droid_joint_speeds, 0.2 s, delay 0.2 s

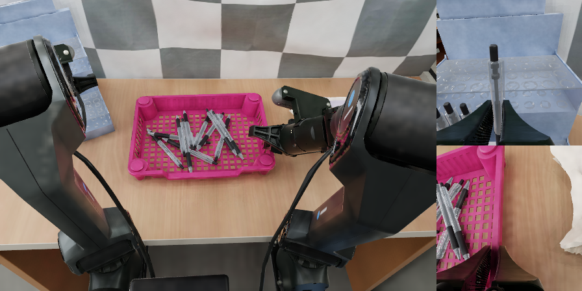R joints -21 78 -18 66 31 -73, 239 -132 44, 50 34 -80, 4 -93 -37, 7. L joints 24 84 -22 -3 -40 6, 332 323 144, 85 44 -29, 44 -89 -5, 9. Camera -192 1 581, 62 -3 -78, -2 -100 2

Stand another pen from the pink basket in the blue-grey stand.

[0.00, 0.00, 0.00, 0.00, 0.00, 0.00, 0.99, 0.03, 0.15, 0.06, 0.06, -0.23, -0.09, 0.96]
